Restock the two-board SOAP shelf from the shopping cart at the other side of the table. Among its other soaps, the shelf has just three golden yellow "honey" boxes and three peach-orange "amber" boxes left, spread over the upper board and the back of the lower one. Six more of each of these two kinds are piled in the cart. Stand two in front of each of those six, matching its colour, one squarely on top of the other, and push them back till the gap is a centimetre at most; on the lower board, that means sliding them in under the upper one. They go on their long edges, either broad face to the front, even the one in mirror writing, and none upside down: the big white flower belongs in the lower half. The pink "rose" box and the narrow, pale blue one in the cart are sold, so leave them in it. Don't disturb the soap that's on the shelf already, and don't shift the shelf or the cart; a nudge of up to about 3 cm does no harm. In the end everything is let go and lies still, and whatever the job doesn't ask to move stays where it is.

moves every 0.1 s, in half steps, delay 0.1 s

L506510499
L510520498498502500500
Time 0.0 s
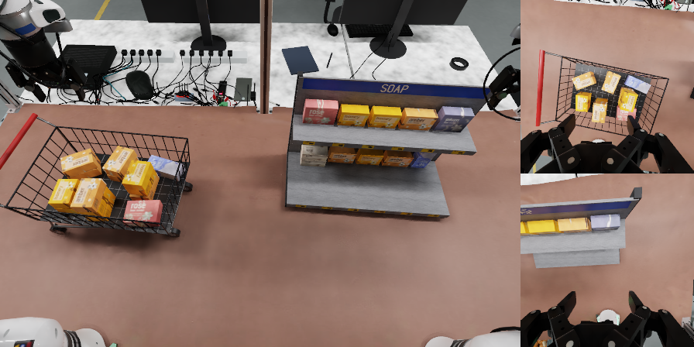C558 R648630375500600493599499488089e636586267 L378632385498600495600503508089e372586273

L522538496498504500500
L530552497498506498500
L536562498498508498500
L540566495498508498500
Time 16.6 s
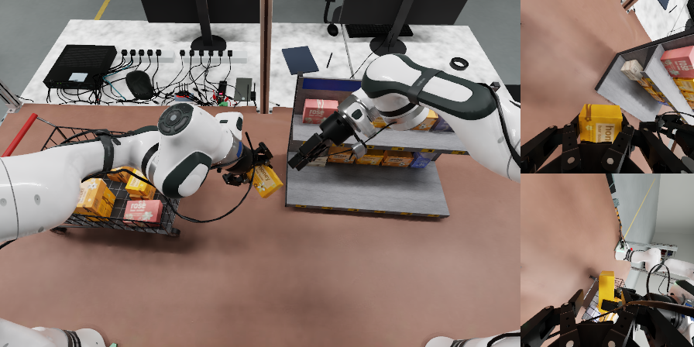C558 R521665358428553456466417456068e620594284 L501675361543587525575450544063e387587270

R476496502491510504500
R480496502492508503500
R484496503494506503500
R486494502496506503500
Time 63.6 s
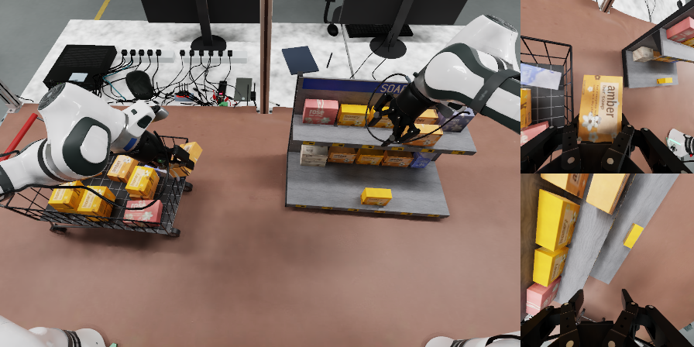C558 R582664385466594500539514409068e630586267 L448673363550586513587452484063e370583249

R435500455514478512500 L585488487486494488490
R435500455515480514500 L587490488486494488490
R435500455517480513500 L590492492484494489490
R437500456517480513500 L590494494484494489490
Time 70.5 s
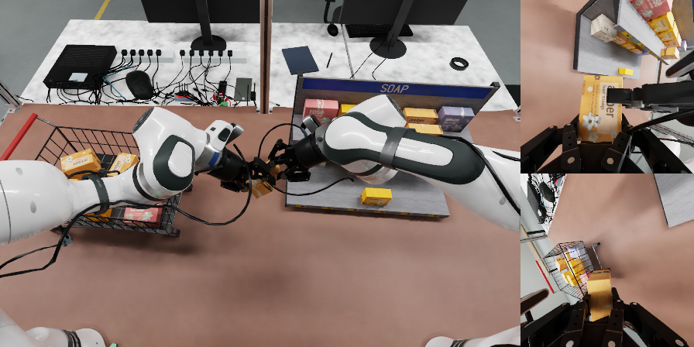C558 R505672359430572501565564458035e618588268 L504674349570571499571430503063e386586267

R484512511498500500465
R484512511
R484512511 L496496501500500500526
R486512511 L496494501500500500526
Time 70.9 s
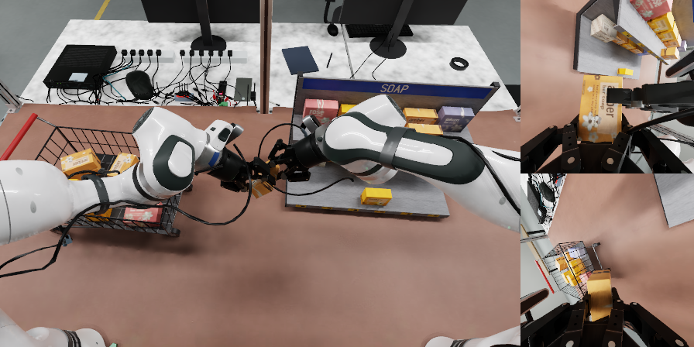C558 R505672359430572501565564459034e618588268 L504674349570571499571430503063e386586267

R485512509 L496494499500500500526
R489508508 L497496496500500500517
R493498507 L497500494
R497492505 L497502492
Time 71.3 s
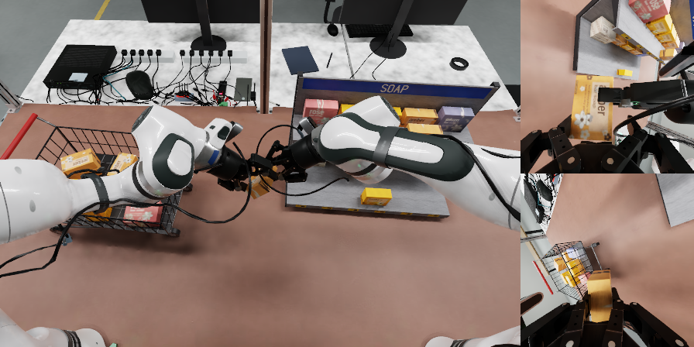C558 R503675360430572500565563458035e617589270 L504673350570571500571430503089e385586267

R509498503 L484488491
R519506503 L472476491
R540510507499504496490 L458464491
R561514509497506492490 L443454490
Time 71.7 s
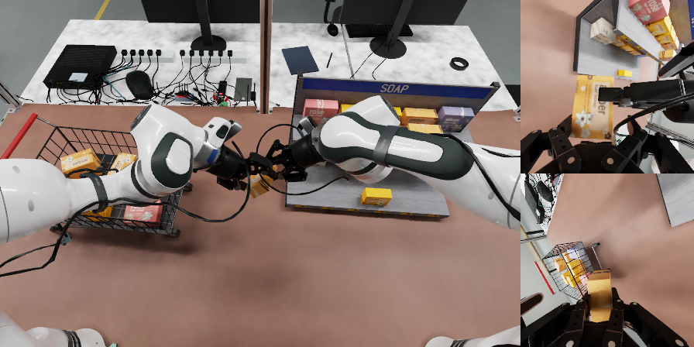C558 R504675360430571500565563457035e617589270 L503672351571571500571429503089e385586266

R577508512494510489490 L428462493499502506500
R587498509489514486490 L414478497500504512500
R594486505487516484490 L407504501499504518500
R599478498487516482490 L405524505498504521500
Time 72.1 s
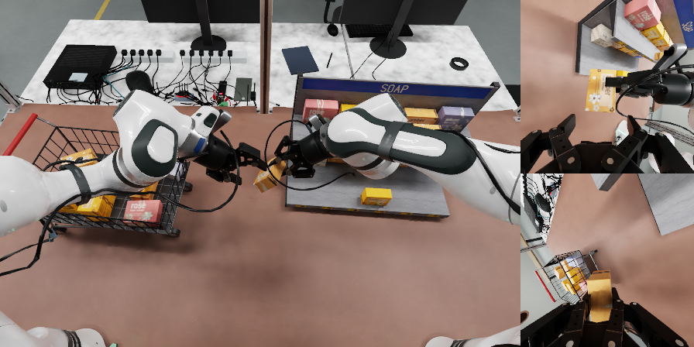C558 R511677366432573502563560451034e618589271 L496665353570572499572430502089e381584263

R603472496486516480490 L408534507498504521500
R604472491486516480490 L410536508496504521500
R604474491486516480490 L410536508496504521500
R604476491486516480490 L412532508496506523500
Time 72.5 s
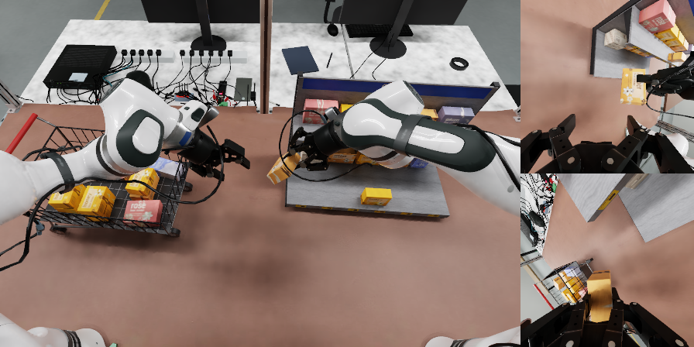C558 R522674370437577503562553442034e621588269 L484668356563578497578437500089e379584262

R604480493486516480490 L414530509498506521500
R604480493486518480490 L417526511498506521500
R603480494486518480490 L419522513498504521500
R603478494486518480490 L419522515498506521500
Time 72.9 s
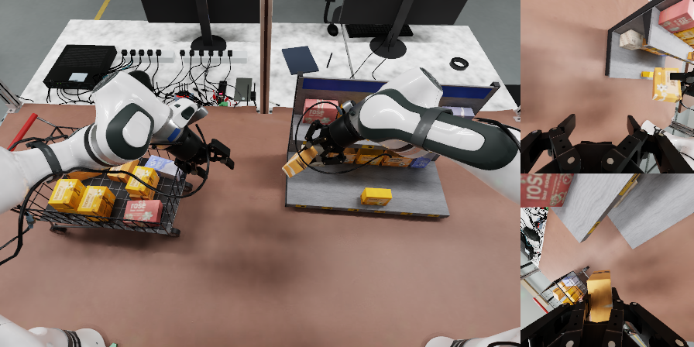C558 R533672373442581504560546434034e623587266 L472673359554584495584446499089e378584263

R601476496486518478490 L421522514498506521500
R599474498486518478490 L422522516498506521500
R598474501486518480490 L422524518495506519500
R596474503486518480490 L424526520495506519500
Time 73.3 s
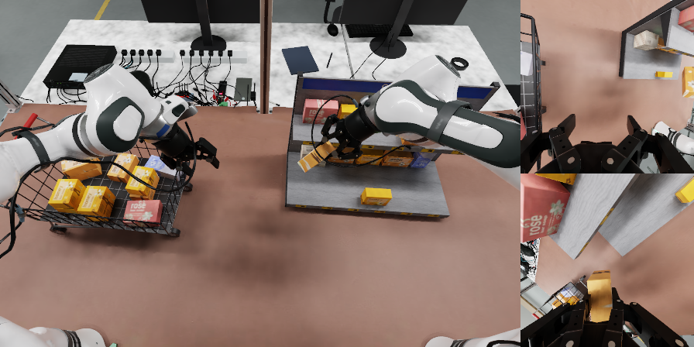C558 R545669375448585503556537426034e626586265 L461675362546589494589454497089e378584263

R605474505486520478490 L419528525496506521500
R611472506486522476490 L416534529496508523500
R615468508486524476490 L414536532494508523500
R592472502488518480490 L436532526493506519500
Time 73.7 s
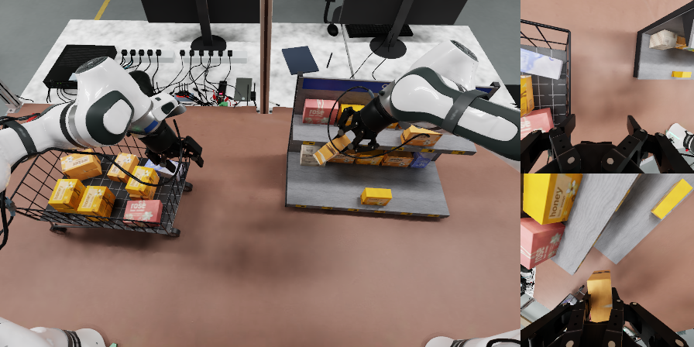C558 R557667379455589503551528419034e627586265 L448678366536593492593463495089e377584264

R594474501490518479490 L436534528493508519500
R598474503490520479490 L432536531493510519500
R609474507488524478490 L421540535494510521500
R592476502490520479490 L436534530493508518500
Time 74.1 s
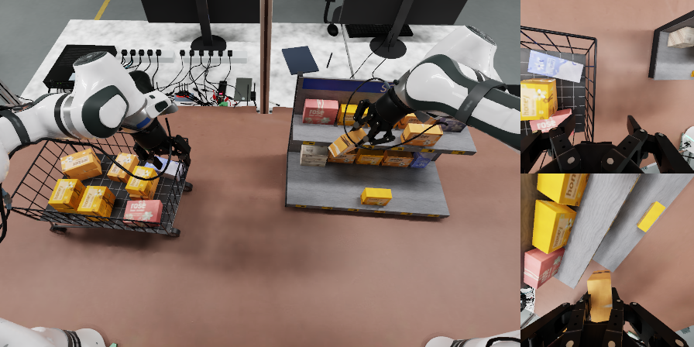C558 R568664383461592503544522413034e628586265 L437681369527596490596473494089e377585267

R590476502492520481490 L440532527493510518500
R586478503492520479490 L440532527493512518500
R592480504492522479490 L436532528493512518500
R596478505492524479490 L430534529493512518500
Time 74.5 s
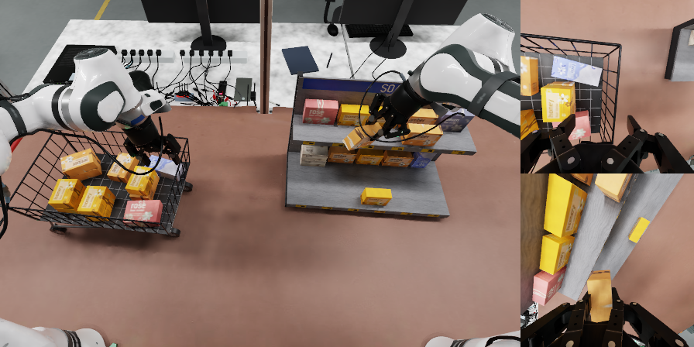C558 R579661386466594503537517409034e629586266 L428684373518598488598481493089e377586271

R599478508492524479490 L428534531493512518500
R599478508492524477490 L428534531493514518500
R599478508492524477490 L430534529493514518500
R597478511492524477490 L432532529493514518500
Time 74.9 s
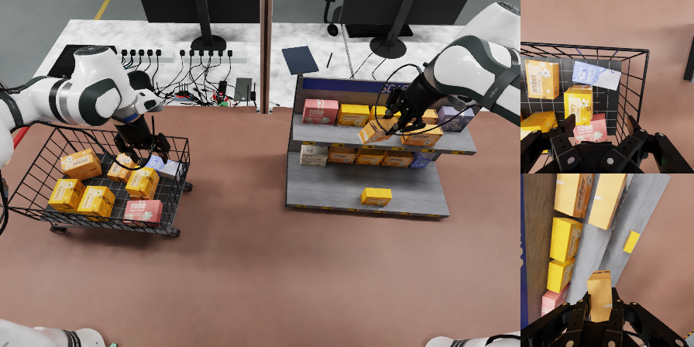C558 R590658388473596505528512405034e630586266 L417687377509599486599490491089e377587275

R596480513490524477490 L441530525495514515500
R597482517490524477490 L449528523494512513500
R597482519490524477490 L460524517494512511500
R599482519492524479490 L470520514494510509500
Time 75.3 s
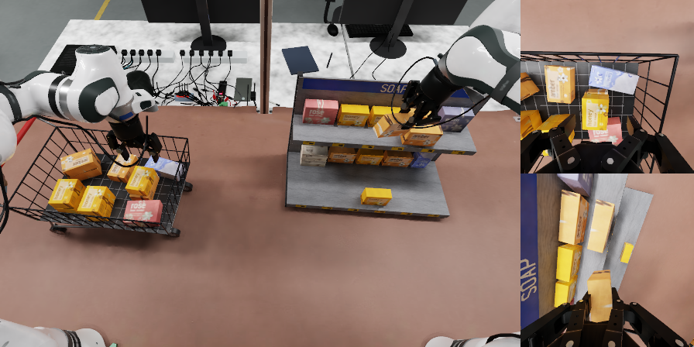C558 R601655391480598505518508402034e631586268 L408690380501599485599497489089e377588279

R599482519492526479490 L481518509495510505500
R601480516492526477490 L489516506496510503500
R600478514490526477490 L491514504496510503500
R598478515490526477490 L492512503496508503500
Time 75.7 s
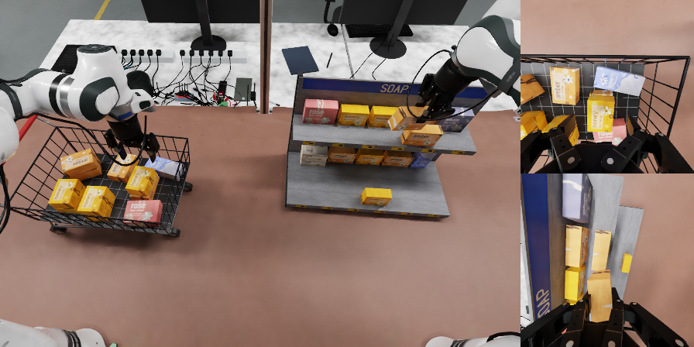C558 R612653395486599504508505400034e632587271 L406690381499599484599499489089e377588280

R596482515490524479490 L492512503496508503500
R592486516492524479490 L492512503496508503500
R573490509492518481490 L492514503496508503500
R562504503493516483490 L494514501496508503500
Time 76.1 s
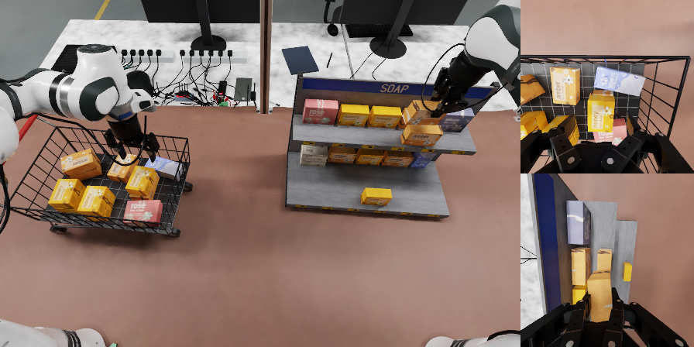C558 R622652398493600503499503400034e632589275 L406690381499599484599499488089e377588280

R553512499493514485490 L496512503496508501500
R548514495494512487490 L496510503496506501500
R544516494496510489490 L496508503496506501500
R539514493498508488490 L496508503496506501500
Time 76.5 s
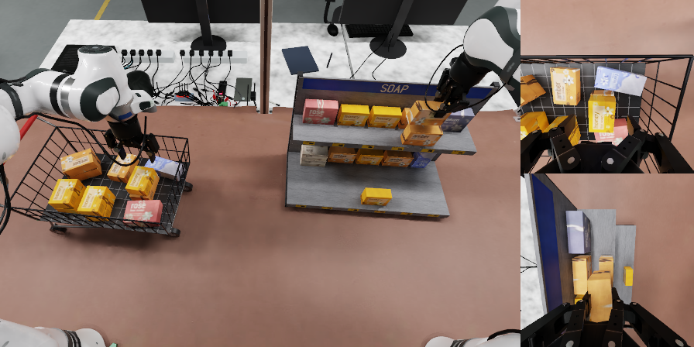C558 R626654400495600501495501400034e632590278 L405691381498599484599499487089e377589281

R535514492498506488490 L498510502498506500500
R533516490498506490490 L498510502498506500500
R532514488498506490490 L498510502498506500500
R532514488498506490490 L498510502498506500500
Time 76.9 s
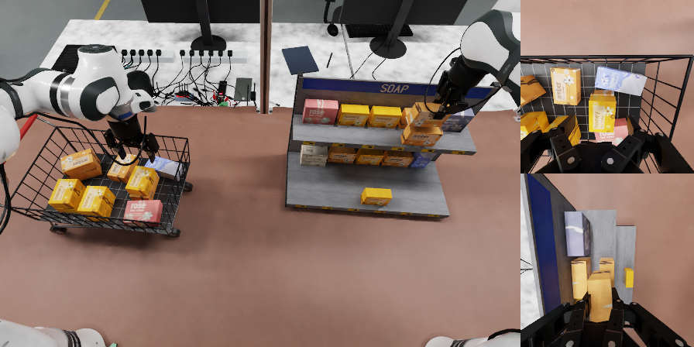C558 R626657400496600500494500400034e632590279 L405691381498599483599499487089e377589281

R532516488500506490490 L498510502498506500500
R530512488500506490490 L498510502498506500500
R530508486500506490490 L498508502
R532502484498506490490 L498506502
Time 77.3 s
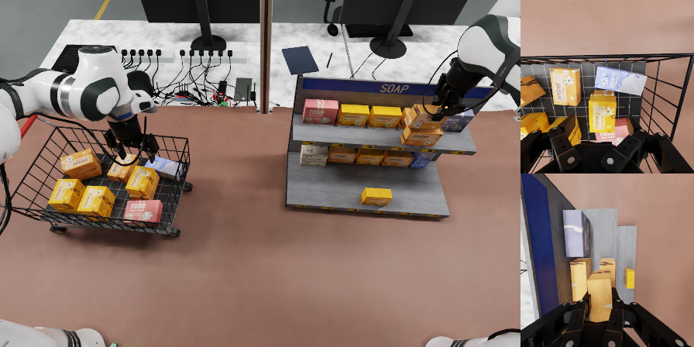C558 R626659401496600500494500400034e632590279 L405691381498599483599499486089e377589281

R530498484498506490490
R530498484498506490490
R530498484498506490490
R530498484498506490490
R530498484498506490490
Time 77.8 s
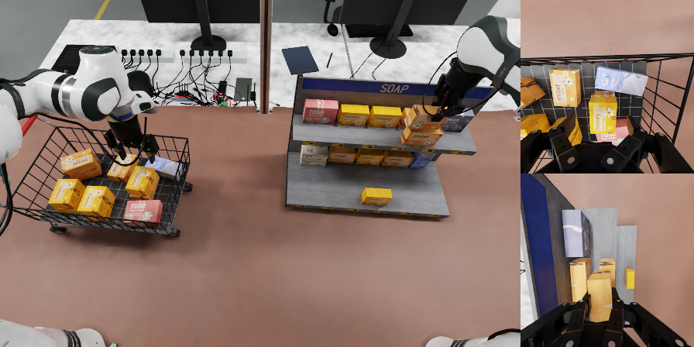C558 R627659401496600500494500400034e632590279 L405692381498598483599499485089e378589282

R526498485499504492490
R516496485
R507496484
R503494485
